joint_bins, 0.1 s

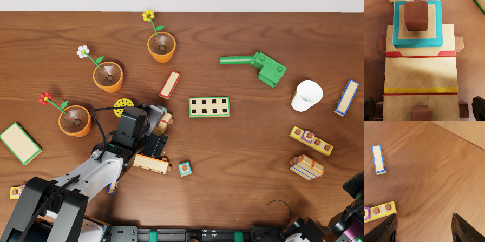R joints -47 25 37 -47 1 1, 136 -407 223, 53 -61 -58, -75 -66 0, 46. L joints -21 86 29 2 5 6, 303 124 39, 52 -27 -81, -47 -88 -1, 82. Camera 24 31 901, 34 0 -94, 0 -100 0

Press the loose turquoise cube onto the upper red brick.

128 128 128 128 128 128 134 122 124 137 108 128 133 235
